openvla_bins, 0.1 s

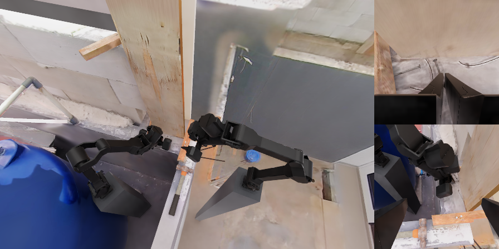R 2 59 757, -71 8 70, 36 -82 45, 86. L -161 71 1051, 23 -18 96, 93 33 -16, 1. Camera 975, 1 -49 -87

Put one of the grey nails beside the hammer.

128 128 128 128 128 128 255 128 128 124 128 128 128 0
